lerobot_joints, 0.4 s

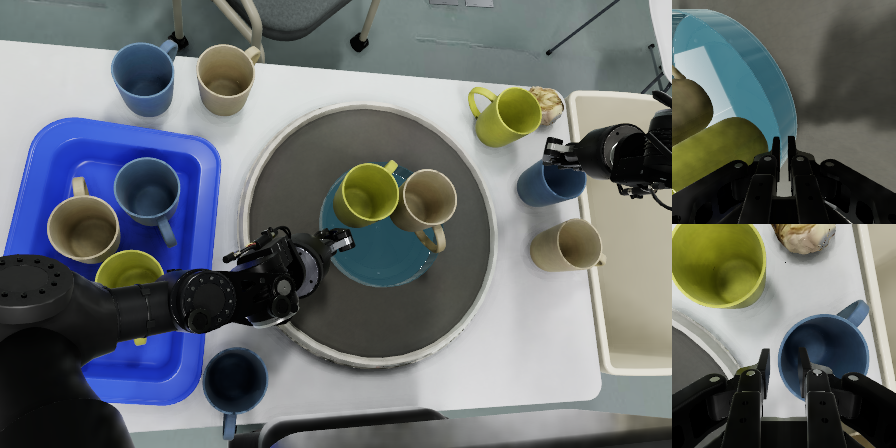R joints 75 -34 -24 57 146 -29 25, 442 -356 134, 25 -9 -97, -19 -98 4, 25. L joints -44 14 -1 -89 54 17 37, 309 25 66, 43 -41 -80, -23 81 -54, 9. Camera 149 207 874, 21 -24 -95, 0 -97 24
{"right_j1.pos": 74.5, "right_j2.pos": -33.7, "right_j3.pos": -24.5, "right_j4.pos": 57.0, "right_j5.pos": 145.8, "right_j6.pos": -29.2, "right_j7.pos": 25.5, "right_grip.pos": 29, "left_j1.pos": -44.1, "left_j2.pos": 13.6, "left_j3.pos": -1.2, "left_j4.pos": -89.3, "left_j5.pos": 54.4, "left_j6.pos": 17.1, "left_j7.pos": 36.6, "left_grip.pos": 11}

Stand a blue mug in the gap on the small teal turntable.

{"right_j1.pos": 71.6, "right_j2.pos": -34.2, "right_j3.pos": -18.3, "right_j4.pos": 57.0, "right_j5.pos": 143.4, "right_j6.pos": -30.0, "right_j7.pos": 28.6, "right_grip.pos": 29, "left_j1.pos": -44.5, "left_j2.pos": 13.4, "left_j3.pos": -0.9, "left_j4.pos": -89.5, "left_j5.pos": 53.7, "left_j6.pos": 17.4, "left_j7.pos": 37.0, "left_grip.pos": 8}
